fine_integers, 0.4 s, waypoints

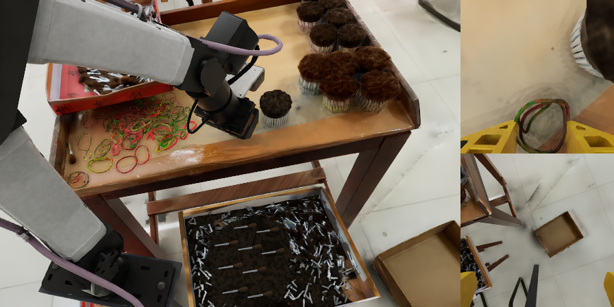R 272 -347 304, 45 3 -89, 2 -100 -2, 94. L 307 161 25, 34 -13 -93, -34 -94 1, 33. Camera -71 61 518, 52 17 -83, 18 -98 -8
27169,-34738,30354,-30321,-271,-7197,9399,30695,16109,2499,29700,-5195,5579,3319

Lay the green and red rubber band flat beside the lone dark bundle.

27173,-34735,30365,-30319,-269,-7204,9400,29718,16584,1212,30013,-5160,4906,3101
